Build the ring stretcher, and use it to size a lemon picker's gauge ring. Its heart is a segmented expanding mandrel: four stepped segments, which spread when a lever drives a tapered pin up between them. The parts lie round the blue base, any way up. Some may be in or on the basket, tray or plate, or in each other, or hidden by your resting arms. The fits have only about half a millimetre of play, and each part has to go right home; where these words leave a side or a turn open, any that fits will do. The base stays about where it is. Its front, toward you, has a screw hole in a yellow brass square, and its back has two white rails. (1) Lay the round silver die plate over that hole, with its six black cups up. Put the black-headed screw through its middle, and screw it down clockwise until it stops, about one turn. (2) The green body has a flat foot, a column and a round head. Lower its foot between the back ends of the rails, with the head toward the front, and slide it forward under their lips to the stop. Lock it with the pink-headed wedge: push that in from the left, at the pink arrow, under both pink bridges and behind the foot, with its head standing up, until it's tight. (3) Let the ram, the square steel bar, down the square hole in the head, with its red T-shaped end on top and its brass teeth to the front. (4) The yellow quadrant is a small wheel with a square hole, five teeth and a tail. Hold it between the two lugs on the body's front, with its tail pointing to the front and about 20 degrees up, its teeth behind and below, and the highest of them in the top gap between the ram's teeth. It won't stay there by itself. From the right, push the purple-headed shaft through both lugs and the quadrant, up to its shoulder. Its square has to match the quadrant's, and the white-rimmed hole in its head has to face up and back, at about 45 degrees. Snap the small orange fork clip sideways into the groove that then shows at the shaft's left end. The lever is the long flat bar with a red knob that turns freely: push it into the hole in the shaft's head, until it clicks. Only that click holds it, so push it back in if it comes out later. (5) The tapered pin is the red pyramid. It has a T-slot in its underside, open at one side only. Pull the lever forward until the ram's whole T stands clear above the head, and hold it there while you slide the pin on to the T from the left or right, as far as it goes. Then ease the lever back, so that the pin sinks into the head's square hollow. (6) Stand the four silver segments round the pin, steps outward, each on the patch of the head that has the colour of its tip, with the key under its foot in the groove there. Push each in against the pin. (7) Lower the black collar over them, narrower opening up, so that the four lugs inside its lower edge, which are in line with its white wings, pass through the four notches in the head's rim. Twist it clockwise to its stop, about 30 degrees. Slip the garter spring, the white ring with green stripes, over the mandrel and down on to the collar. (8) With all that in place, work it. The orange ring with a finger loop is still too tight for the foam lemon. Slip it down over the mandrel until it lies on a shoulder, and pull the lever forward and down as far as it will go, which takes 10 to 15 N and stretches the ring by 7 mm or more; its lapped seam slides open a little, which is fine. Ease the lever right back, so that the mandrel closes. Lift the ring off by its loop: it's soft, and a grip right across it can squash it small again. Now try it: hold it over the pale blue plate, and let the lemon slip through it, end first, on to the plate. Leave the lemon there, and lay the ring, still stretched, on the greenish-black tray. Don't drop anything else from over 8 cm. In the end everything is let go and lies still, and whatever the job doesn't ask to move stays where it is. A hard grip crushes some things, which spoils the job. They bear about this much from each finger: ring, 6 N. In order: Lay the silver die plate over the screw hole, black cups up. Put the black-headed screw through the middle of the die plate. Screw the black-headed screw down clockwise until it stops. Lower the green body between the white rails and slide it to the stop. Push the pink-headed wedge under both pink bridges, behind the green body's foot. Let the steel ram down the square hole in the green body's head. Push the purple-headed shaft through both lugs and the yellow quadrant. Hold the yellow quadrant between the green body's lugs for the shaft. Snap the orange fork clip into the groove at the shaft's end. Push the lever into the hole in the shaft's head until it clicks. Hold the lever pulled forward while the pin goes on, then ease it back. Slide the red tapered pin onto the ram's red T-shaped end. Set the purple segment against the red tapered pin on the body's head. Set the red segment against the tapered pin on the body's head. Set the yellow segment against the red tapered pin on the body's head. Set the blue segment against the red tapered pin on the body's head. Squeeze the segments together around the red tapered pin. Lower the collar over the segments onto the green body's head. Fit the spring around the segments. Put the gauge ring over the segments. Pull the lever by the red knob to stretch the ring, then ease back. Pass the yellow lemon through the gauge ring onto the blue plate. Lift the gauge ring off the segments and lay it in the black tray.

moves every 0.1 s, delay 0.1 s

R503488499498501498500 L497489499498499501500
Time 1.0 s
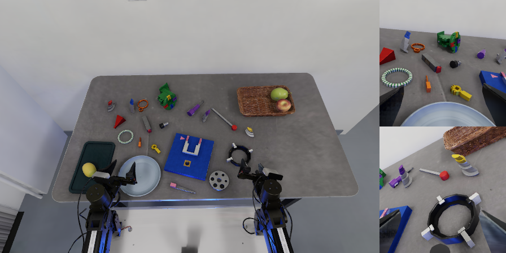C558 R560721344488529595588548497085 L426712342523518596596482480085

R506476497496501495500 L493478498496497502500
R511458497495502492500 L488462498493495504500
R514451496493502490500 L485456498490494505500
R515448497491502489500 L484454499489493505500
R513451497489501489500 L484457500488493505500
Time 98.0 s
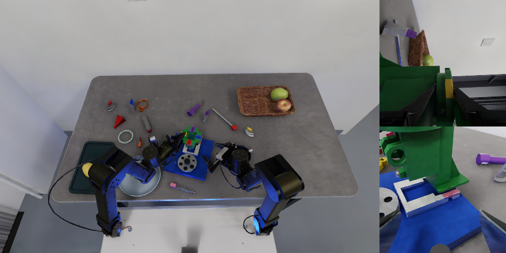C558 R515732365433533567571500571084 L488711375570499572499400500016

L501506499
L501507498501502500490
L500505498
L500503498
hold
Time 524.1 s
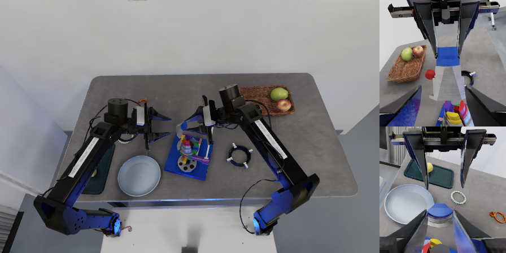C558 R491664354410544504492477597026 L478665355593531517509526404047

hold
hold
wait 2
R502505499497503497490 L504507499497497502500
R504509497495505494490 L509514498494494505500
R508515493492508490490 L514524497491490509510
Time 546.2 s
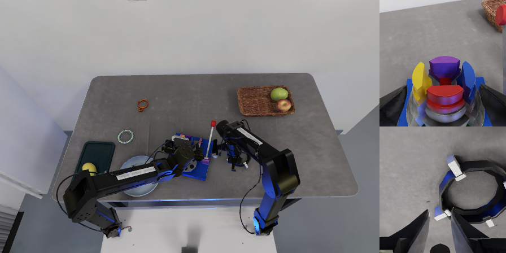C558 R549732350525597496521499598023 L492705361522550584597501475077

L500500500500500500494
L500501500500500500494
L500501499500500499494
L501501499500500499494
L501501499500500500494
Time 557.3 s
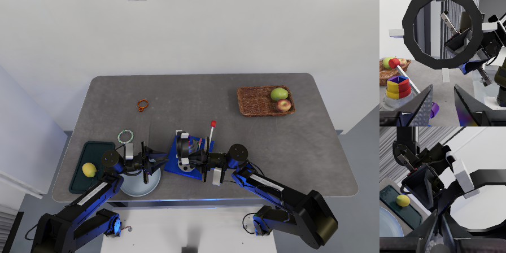C558 R487680330400493504508423564004 L474685335598497519519493402022

R500498500
R500498500
R500498501
R500498501
R500498500
R500498500
R500498501
R500498501
R500498500 L506500501499499500500
R500498500 L513500502498498500500
R500498500 L517500505498497501500
R500498500 L516498507499496501500
R500498501 L513499506499497500500
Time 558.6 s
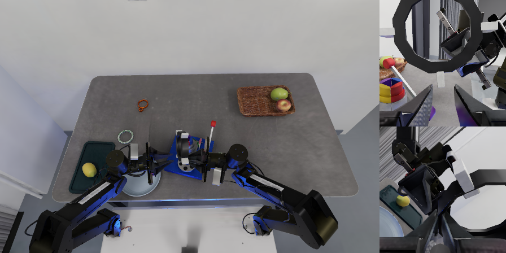C558 R487680330400493504508423564004 L479685334598498519519491402022

R501498501 L510499505
L509497505
L508496505
L508497504
L505497503
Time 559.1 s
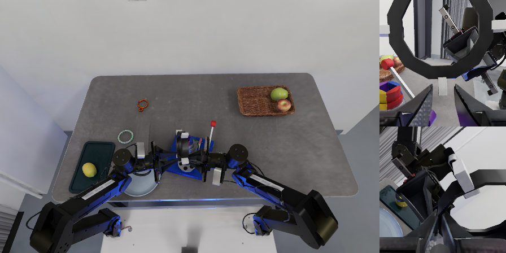C558 R487680330400493505508423564004 L484686335598499520520490403022

L505497503
L507497504
L505497504
L502497503
L500497502
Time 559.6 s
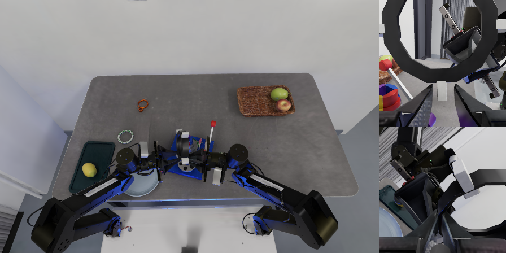C558 R487680331400493505508423564004 L486686336598499521520490403022

L500497502501499500477
L500497502501499500477
L501497501501499499490
L501498501501499499491
L500498501501499499492
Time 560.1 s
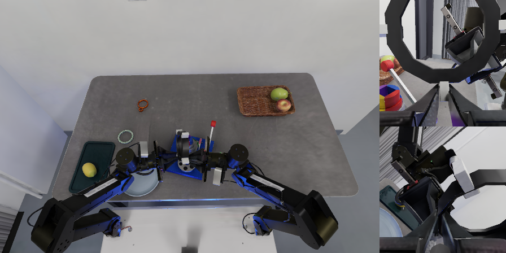C558 R487679330400493504508423564004 L486686336598499522521490403009

L500498501501499500492
L500498501
L500498502
L500498502
L501498501
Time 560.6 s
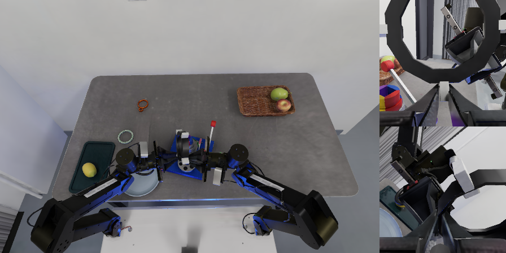C558 R487679330400493504508423563004 L486685336598499522522490403009

hold
hold
L500498502
L500498502
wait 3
R499501500499500499514
R499501500499500499507
R500501498
R500500495
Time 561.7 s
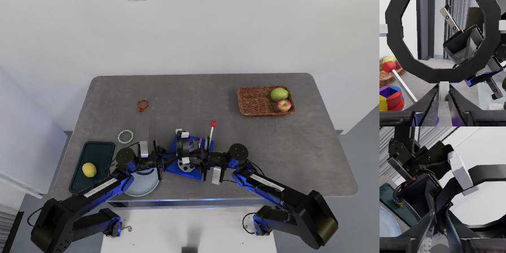C558 R487679332400493507510424564012 L486685337597499522522491403009

R500500495501497500500
R499500495501497500500
R499500495501497500500
R505501495501497500500
R510501494501497500500
R516501494501497500500
R517501492500496500500
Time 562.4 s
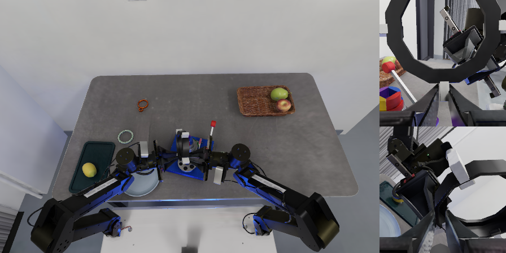C558 R490679332401493509511424564011 L486685337597499522522491403009

R515502493500496500500
R512503492500496500500
R510502493500496500500
R509501493500496500500
R508501493500496500500
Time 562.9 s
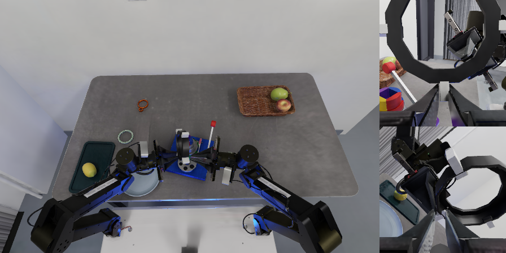C558 R496680332401493508511424564011 L486685337597499522522492403009

R508501492501496500500
R507501492501496500500
R506501493501496499500
R503501494500497499500
R501502494500497499500
